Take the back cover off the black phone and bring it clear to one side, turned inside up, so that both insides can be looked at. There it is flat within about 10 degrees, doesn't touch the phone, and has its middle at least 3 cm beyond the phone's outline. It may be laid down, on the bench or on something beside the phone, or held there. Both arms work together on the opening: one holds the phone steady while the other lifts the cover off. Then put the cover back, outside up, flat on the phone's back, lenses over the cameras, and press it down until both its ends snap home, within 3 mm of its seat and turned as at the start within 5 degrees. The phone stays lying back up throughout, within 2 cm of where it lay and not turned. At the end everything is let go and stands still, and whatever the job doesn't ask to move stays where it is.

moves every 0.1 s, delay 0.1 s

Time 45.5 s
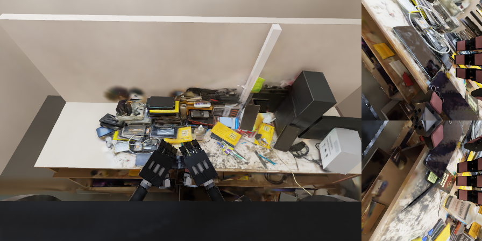C556 R510727327413542525531506595084e589655235 L479727327576560523524505403084e404657227 E500556

R500508500 L501506500
R500509501 L500506500e514497500
R499509501 L501505501e515497499
R499507500 L500506500
R499505500 L500503501
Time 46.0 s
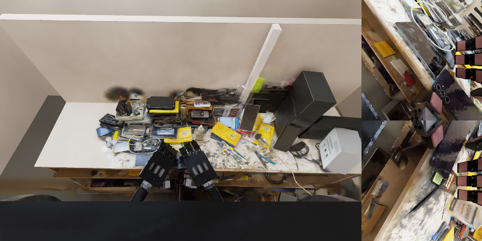C556 R510731327413542525531506595084e585654239 L479730327576560522524505403084e408656228 E500556

R500504501 L500502500
hold
Le505499499
Le505499499
hold
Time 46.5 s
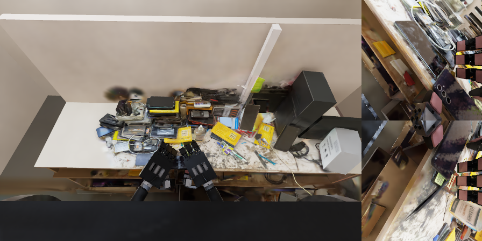C556 R509732327413542525531506595084e583653242 L478731327576560523524505403084e410656228 E500556

hold
hold
hold
hold
hold
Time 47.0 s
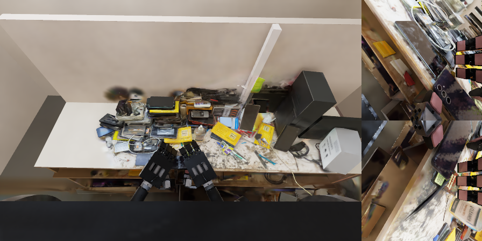C556 R510732327413542525531506595084e583653242 L478731327576560523524505403084e410656228 E500556

R500500500500500500475 L500500500500500500478
R500500500500500500475 L500500500500500500478
hold
hold
hold
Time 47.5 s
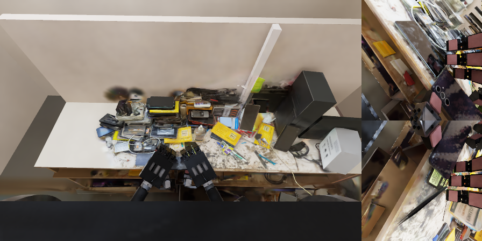C556 R509732327413542525531506595060e583653242 L479731327577560523524505403062e410655228 E500556

hold
hold
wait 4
L500499500
R500501500 L500498500
L500499500500500501500
